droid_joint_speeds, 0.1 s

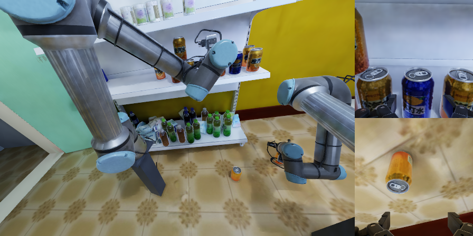R joints 103 1 119 -251 -109 20, 450 -335 202, 68 -17 -71, 24 97 -1, 88. L joints -140 -99 -123 -2 152 -221, 412 157 810, 89 31 -33, 33 -94 0, 74. Camera -261 41 997, 70 37 -61, 34 -92 -17

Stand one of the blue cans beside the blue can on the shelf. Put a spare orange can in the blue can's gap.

[-0.05, 0.20, -0.03, -0.14, -0.01, 0.00, 0.00, 0.00, 0.00, 0.00, 0.00, 0.00, 0.00, 0.16]
